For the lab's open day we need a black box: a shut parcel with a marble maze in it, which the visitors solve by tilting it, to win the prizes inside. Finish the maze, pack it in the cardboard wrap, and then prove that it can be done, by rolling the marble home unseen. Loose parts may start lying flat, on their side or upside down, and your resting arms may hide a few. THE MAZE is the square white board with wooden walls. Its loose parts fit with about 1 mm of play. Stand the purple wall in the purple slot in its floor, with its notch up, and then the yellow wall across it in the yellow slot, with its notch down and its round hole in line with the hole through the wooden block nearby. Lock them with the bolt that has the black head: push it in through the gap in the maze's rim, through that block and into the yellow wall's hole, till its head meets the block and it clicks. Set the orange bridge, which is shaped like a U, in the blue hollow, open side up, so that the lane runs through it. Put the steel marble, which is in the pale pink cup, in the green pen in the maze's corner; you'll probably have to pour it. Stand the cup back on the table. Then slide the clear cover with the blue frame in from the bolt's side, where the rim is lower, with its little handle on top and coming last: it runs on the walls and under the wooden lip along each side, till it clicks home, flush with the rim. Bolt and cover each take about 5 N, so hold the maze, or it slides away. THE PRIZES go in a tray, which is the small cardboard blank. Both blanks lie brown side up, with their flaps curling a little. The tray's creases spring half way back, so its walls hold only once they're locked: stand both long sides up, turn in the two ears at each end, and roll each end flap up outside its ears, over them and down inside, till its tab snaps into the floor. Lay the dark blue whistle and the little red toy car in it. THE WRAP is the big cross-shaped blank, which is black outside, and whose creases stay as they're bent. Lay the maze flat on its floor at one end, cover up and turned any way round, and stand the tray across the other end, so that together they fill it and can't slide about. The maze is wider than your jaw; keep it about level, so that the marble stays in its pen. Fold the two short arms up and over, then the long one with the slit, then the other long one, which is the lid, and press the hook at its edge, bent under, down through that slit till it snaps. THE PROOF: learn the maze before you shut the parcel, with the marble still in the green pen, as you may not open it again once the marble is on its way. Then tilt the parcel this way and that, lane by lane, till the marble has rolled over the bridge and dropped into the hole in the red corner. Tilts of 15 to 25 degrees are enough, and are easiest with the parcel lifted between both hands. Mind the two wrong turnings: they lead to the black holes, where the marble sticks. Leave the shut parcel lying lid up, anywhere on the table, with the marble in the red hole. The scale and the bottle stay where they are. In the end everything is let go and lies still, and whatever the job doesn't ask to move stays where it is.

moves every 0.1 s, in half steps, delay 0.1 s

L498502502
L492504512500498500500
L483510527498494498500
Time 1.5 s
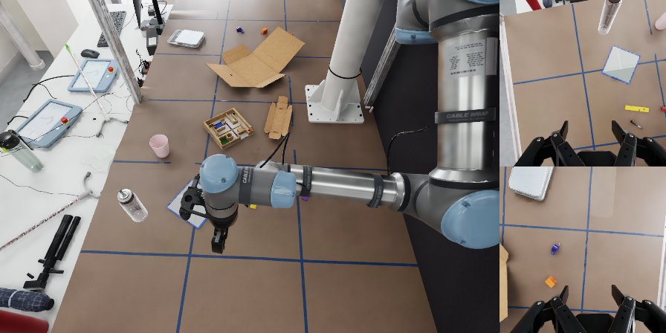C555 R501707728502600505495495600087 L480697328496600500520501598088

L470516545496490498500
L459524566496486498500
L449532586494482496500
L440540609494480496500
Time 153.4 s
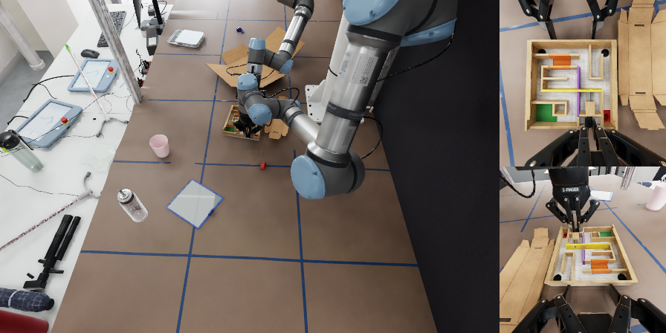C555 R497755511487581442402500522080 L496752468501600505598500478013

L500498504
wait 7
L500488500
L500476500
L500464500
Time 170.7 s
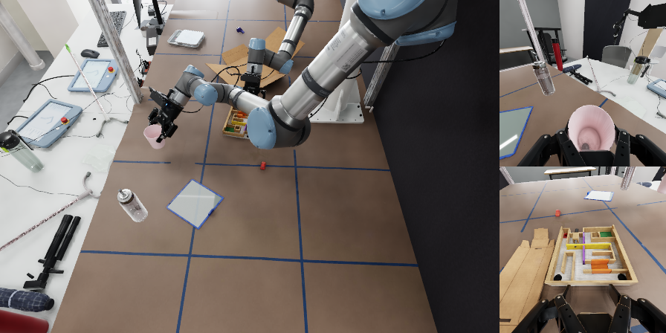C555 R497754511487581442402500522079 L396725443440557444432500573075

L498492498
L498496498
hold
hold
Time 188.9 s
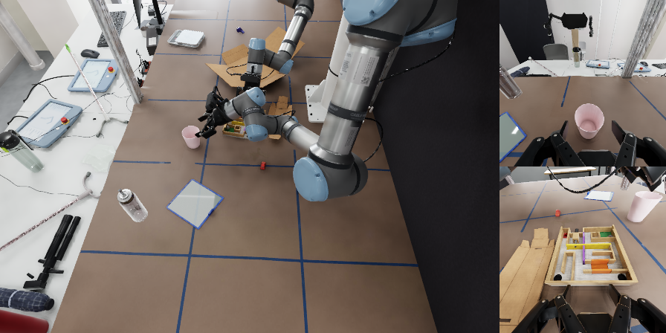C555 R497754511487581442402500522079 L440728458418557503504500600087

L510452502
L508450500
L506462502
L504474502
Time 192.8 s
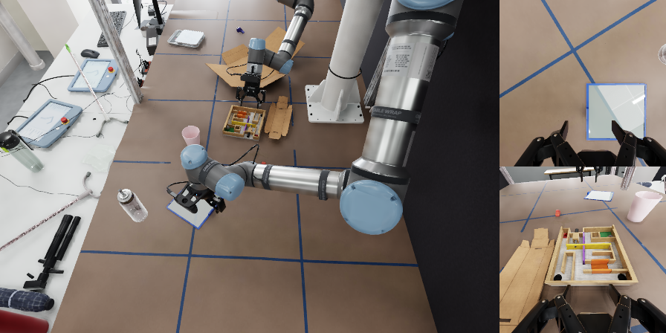C555 R497754511487581442402500522079 L459742372501600500417500556087

hold
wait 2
L500510502500500502460
L500518502500500502460
L500524502500500502460
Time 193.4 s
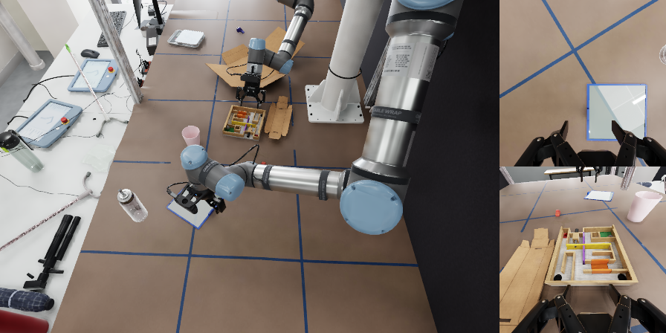C555 R497754511487581442402500522079 L459743372500600500417500555087

L502530502
L502530502500502500460
L500528502500502500467
L500524504500502500482
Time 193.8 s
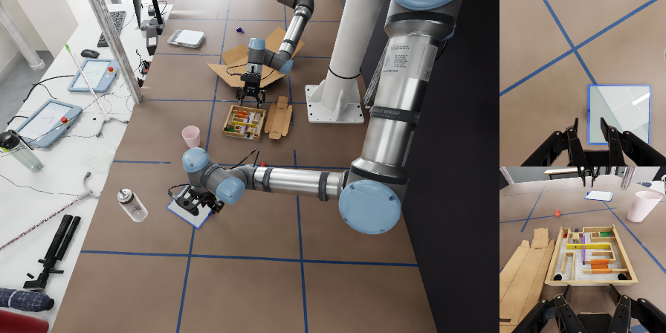C555 R497754511487581442402500522079 L459746371500600500417500555048

L500522504500502500482
L500520504500500500488
L500518504
L500516504
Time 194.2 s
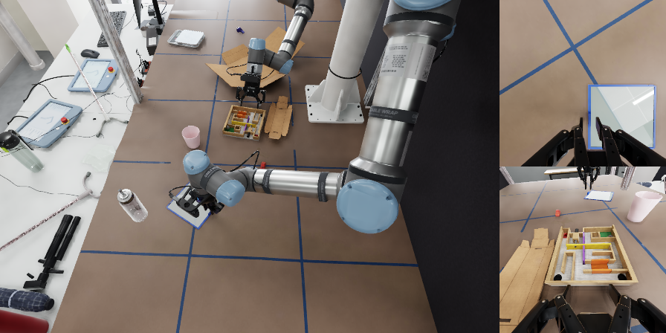C555 R497754511487581442402500522079 L460748371500600500417500555030

L500514504
L498514506
L498512506
L498512506
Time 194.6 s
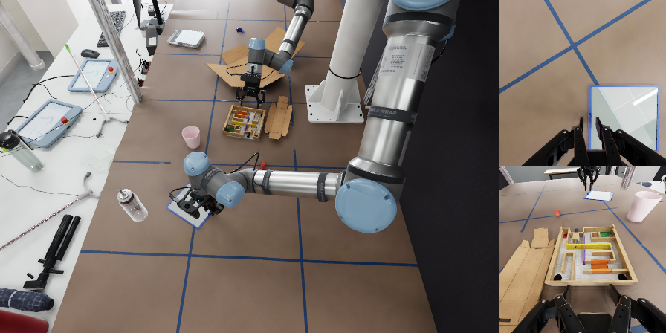C555 R497754511487581442402500522079 L460750371500600500417500555030

L498510506
L500510504
L500510504
L500510504
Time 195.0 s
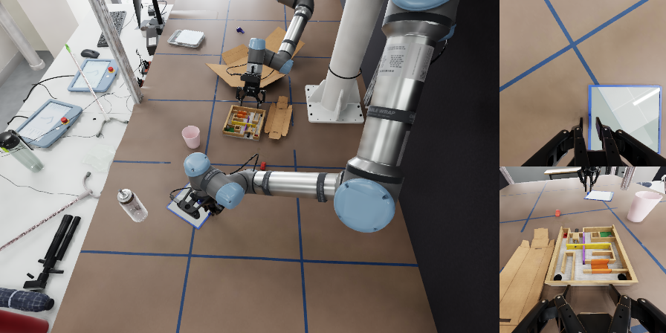C555 R497754511487581442402500522079 L459751371500600500417500555030

L500510504
L500510506
L498510506
L498508506
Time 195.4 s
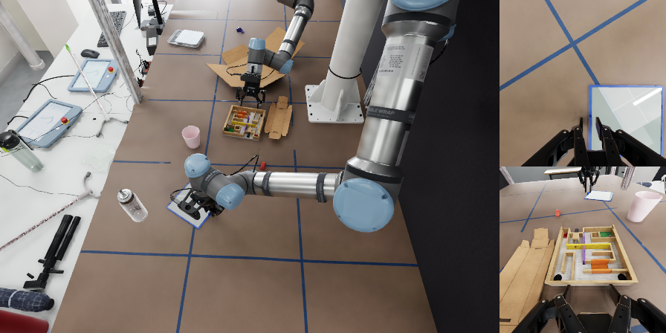C555 R497754511487581442402500522079 L460752371500600500417500555030

L498508506
L500508504
L500506504
L500504504
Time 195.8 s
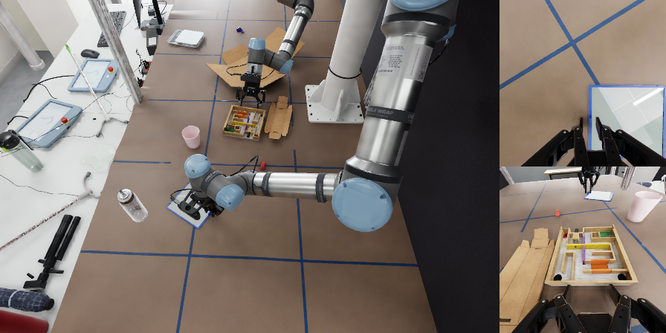C555 R497754511487581442402500522079 L459753371500600500417500555030

L500504504
L498502506
L498502506
L498500504
hold
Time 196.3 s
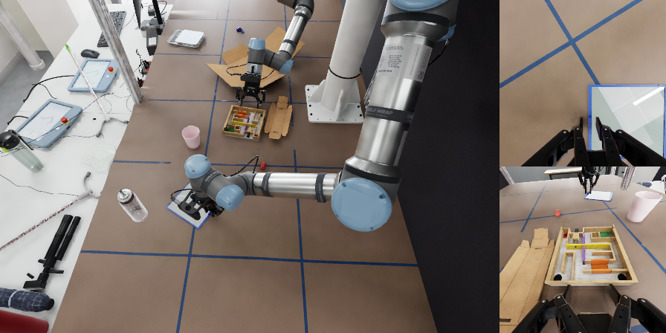C555 R497754511487581442402500522079 L459754372500600500417500555030

hold
hold
hold
L502500500500500500471
L502500500500500500471
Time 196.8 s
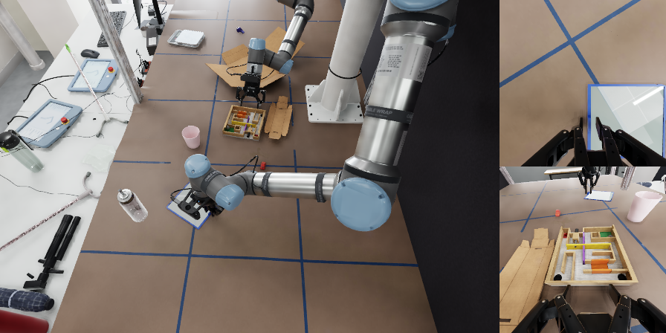C555 R497754511487581442402500522079 L459754372500600500417500555030

L502500500500500500471
hold
L502500500500500500480
L500500500500500500494
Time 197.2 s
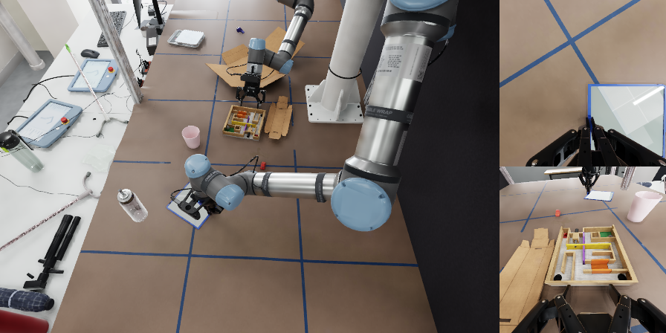C555 R497754511487581442402500522079 L459754372500600500417500555006

L500500500500500500494
L500500500500500500494
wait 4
L500488500
L500476500
L500464498
L498456498
L498452498
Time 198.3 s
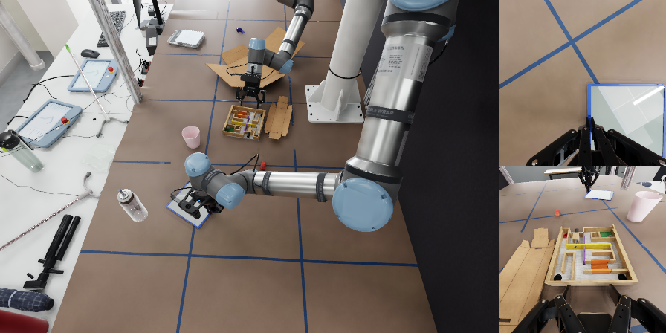C555 R497754511487581442402500522079 L460752372500600500417500555006

L498462498
L498472498
L498484498
L498490498
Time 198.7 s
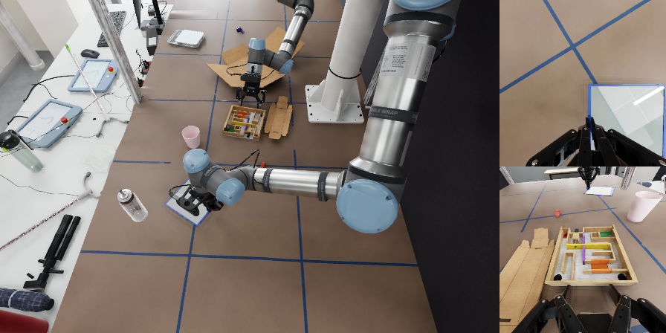C555 R497754511487581442402500522079 L460747372500600500417500555006

L500494498
L500496498
hold
hold
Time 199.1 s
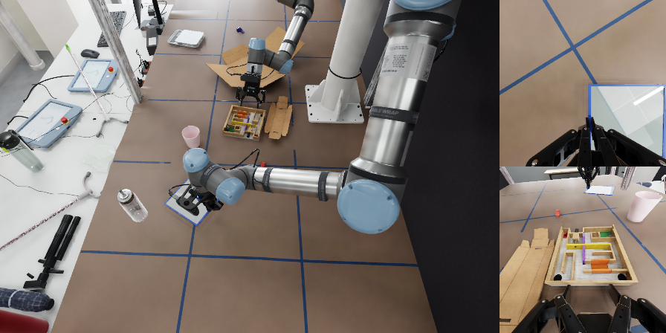C555 R497754511487581442402500522079 L460746372500600500417500555006

L500500504500504500494
L503502520500514500494
L506504546500530500494
L511506576498548500494
L518506607498566500494
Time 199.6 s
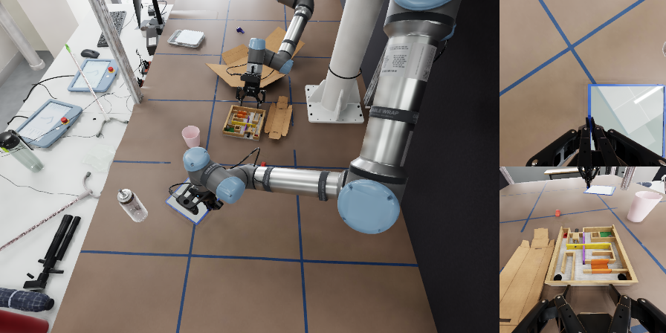C555 R497754511487581442402500522079 L460746374500600500420500560006

L525506633498582500494
L534504653498594500494
L543504666500604500494
L551502674500608500494
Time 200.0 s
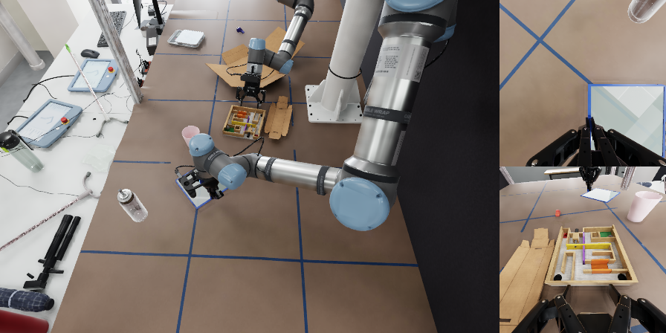C555 R497754511487581442402500522079 L462747388500600499442500582006

L557500674500610500494
L563498670500608500494
L562496658502600500494
L560494638502590500494
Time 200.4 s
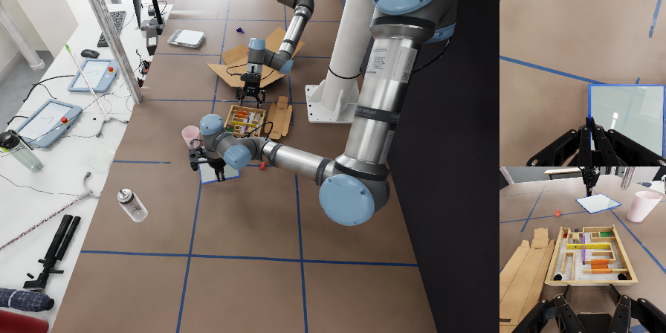C555 R497754511487581442402500522079 L469747408499600499483501599006

L553494614502574500494
L541496584502556500494
L528498557500536500494
L517500535500520500494
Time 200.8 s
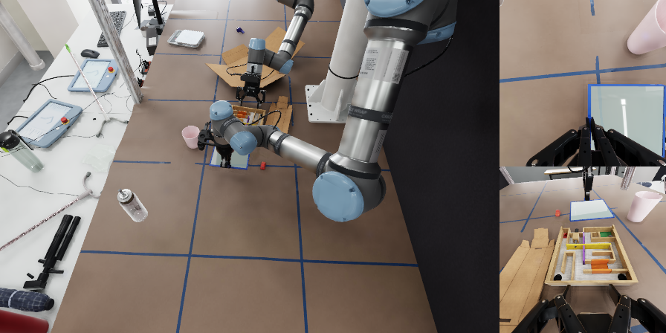C555 R497754511487581442402500522079 L475746422499600500516500599006

L509500520500510500494
L504502512
L504502508
L502502506
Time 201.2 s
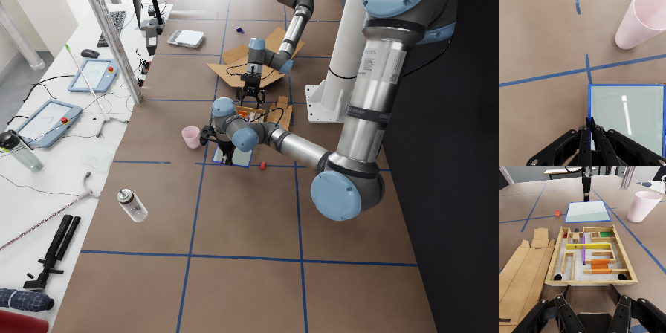C555 R497754511487581442402500522079 L476746424499600500522500598006

L502502506
L502502504
hold
hold
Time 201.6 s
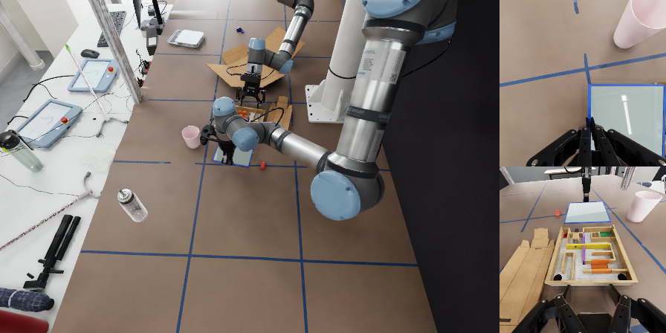C555 R497754511487581442402500522079 L477746425500600500522500597006

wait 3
L502504510
L505508520
L507510522
L507508524
L507508524
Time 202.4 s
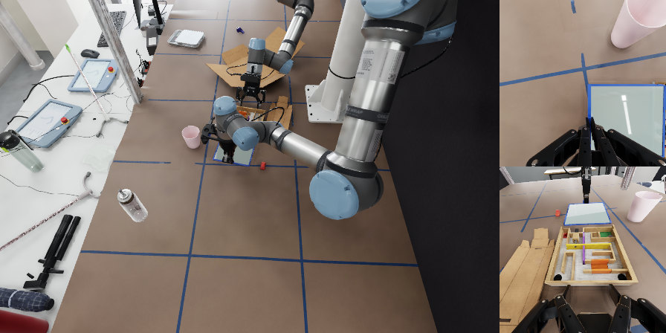C555 R497754511487581442402500522079 L477746427499600501522500597006

L505508522
L505510520
L505508522
L507506522
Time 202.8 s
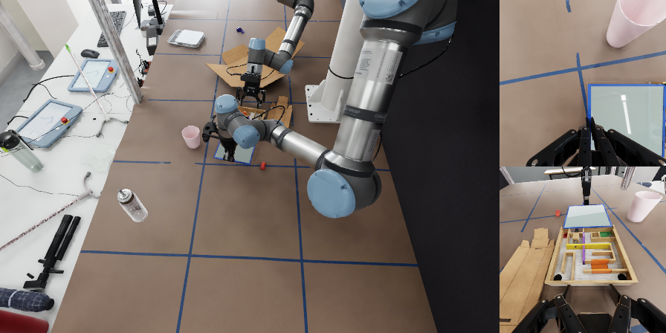C555 R497754511487581442402500522079 L478747430499600501522499597006

L507504524
L507504526
L507502530
L509500534
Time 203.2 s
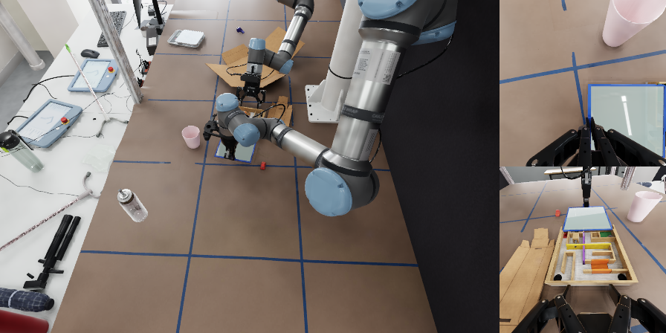C555 R497754511487581442402500522079 L478748433499600501522500598006

L509498536
L509496536
L510496540
L510496542
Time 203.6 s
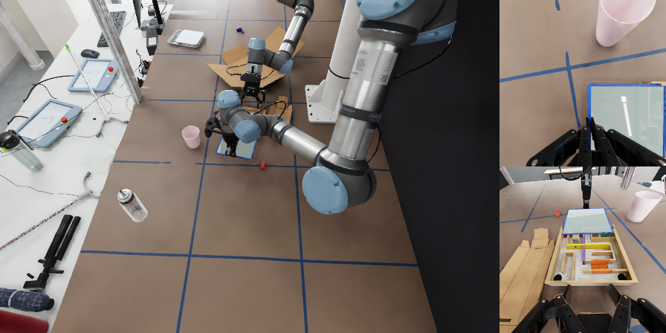C555 R497754511487581442402500522079 L480748437499600501522500598006

L510498546
L510498542
L510500544
L512500544
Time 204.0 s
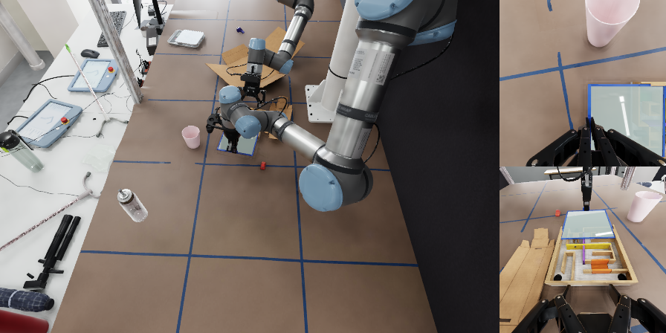C555 R497754511487581442402500522079 L481747442499600501522500598006

L512500546
L512500548
L512500548
L512500548
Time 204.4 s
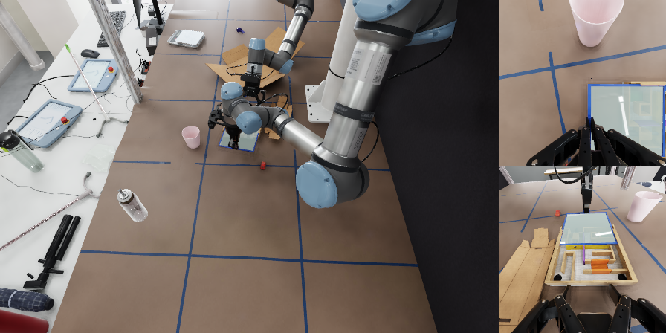C555 R497754511487581442402500522079 L482747447499600501522500598006

L512500548
L510500544
L510500544
L510500544
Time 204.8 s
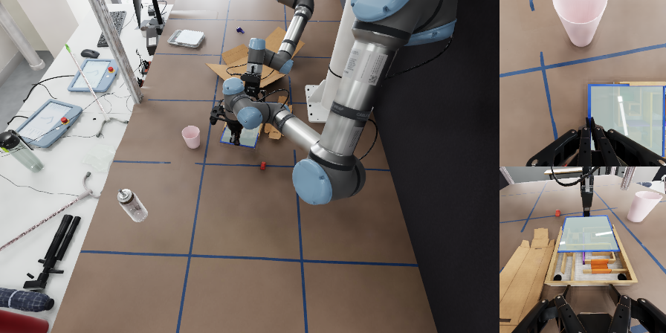C555 R497754511487581442402500522079 L483747453499600501522500598006

L510500542
L510500540
L510500538
L509502534
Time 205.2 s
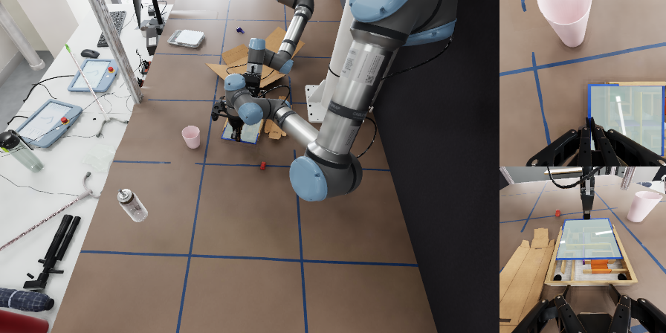C555 R497754511487581442402500522079 L484747458499600501522499597006

L507502530
L507502528
L507502524
L507502522
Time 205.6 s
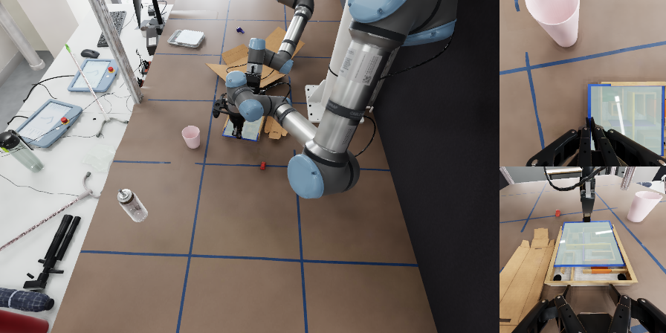C555 R497754511487581442402500522079 L485747462499600501522499597006

L505502520
L505502518
L505502516
L503502514
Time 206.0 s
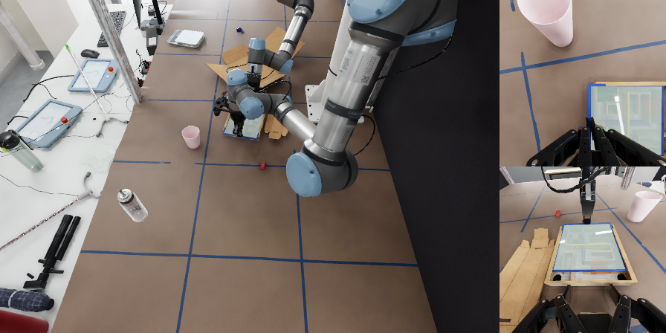C555 R497754511487581442402500522079 L486747465499600501522499597006

L502502512
L502502510
L504502510
L504502510
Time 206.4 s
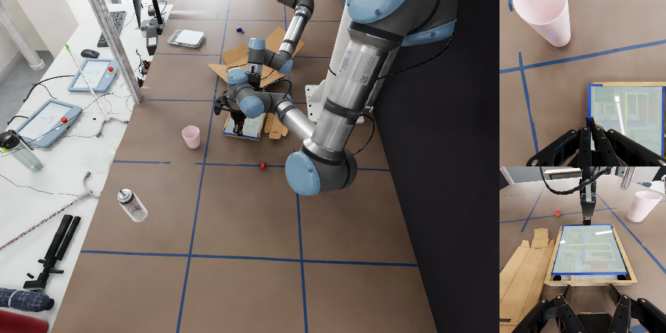C555 R497754511487581442402500522079 L486747466499600501522500598006

L502502510
L502502510
L502502508
L502502508
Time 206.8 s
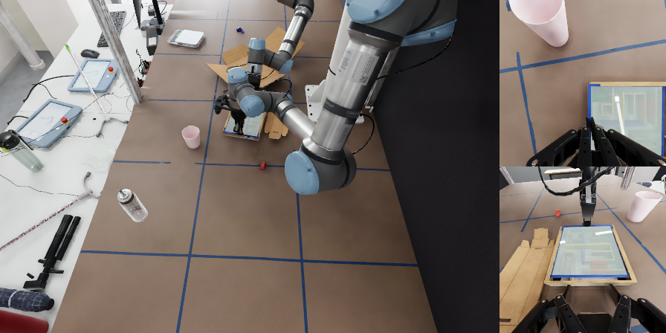C555 R497754511487581442402500522079 L487747468499600501522500598006

L502502508
L502502508
L502502506
L502502506
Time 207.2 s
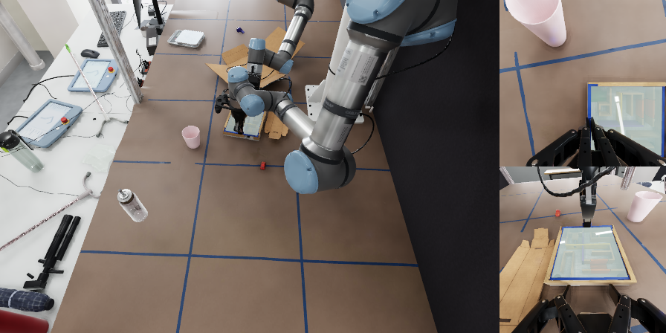C555 R497754511487581442402500522079 L487747469499600501522499597006

L502502506
L502502506
L502502506
L502500506
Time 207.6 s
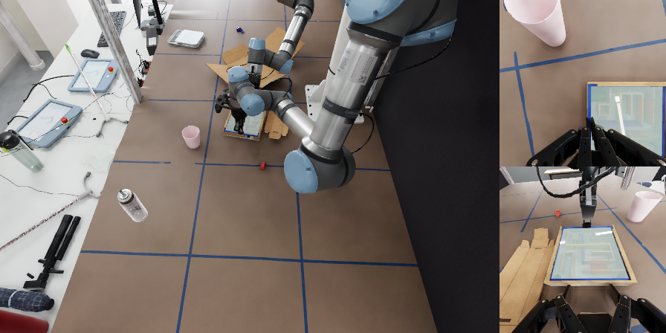C555 R497754511487581442402500522079 L487747469499600500522500598006

L502500506
L502500504
L502500504
L502500504
L502500504
L500500504
L500500504
L500500504
L502500504
L502500504
L502500504
L502500504500502498514
L500500504500502498514
L500500504500502498514
L500500504500500498514
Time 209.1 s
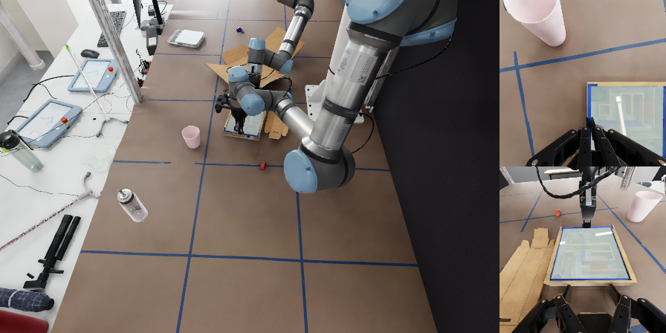C555 R497754511487581442402500522079 L487748469500600500522500598009

L500500502500500500509
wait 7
L500488500
L500476502
L500464502
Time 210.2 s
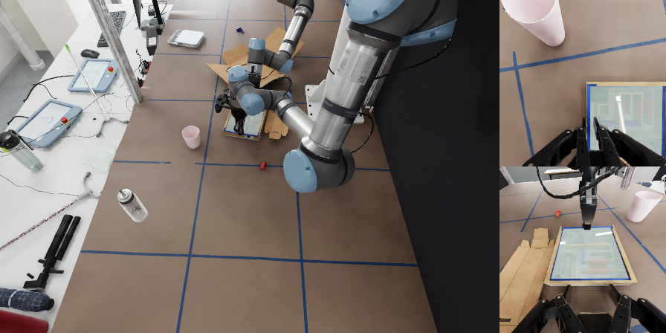C555 R497754511487581442402500522079 L487747469500600500522500598020

L500454502
L498456500
L498466500
L498476500
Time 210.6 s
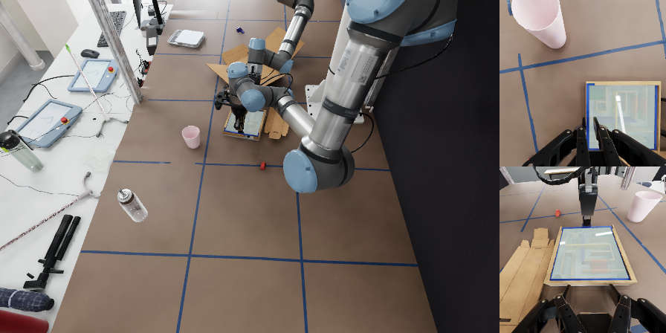C555 R497754511487581442402500522079 L487743470500600500522500598020

L498486500
L498490502
L498494502
L498496502
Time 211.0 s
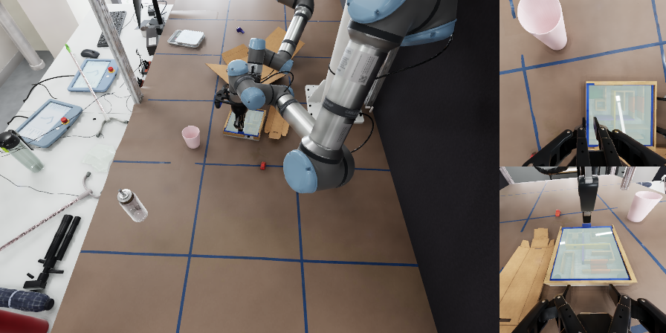C555 R497754511487581442402500522079 L487741470500600500522500598020

L498496502
L498496502
hold
hold
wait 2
